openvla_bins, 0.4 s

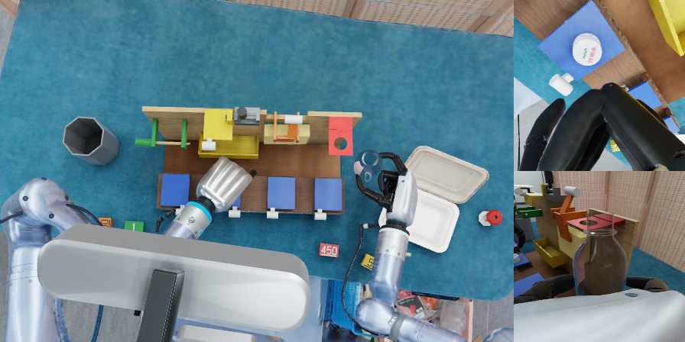R 237 -6 927, -69 -67 29, 71 -70 7, 54, tips -19 87 125, -34 128 146, -35 76 91, -47 74 74, -60 69 60. L -40 44 969, 31 29 90, 60 -80 5, 65, tips 13 84 133, 30 134 150, 31 83 91, 43 85 73, 56 79 58. Camera 1107, 0 -17 -98

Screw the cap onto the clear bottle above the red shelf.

132 110 154 148 177 146 95 128 128 128 128 128 128 128 128 128 128 128 128 128 128 128 109 124 141 152 79 149 141 128 129 127 128 125 128 128 128 128 128 128 128 128 128 128
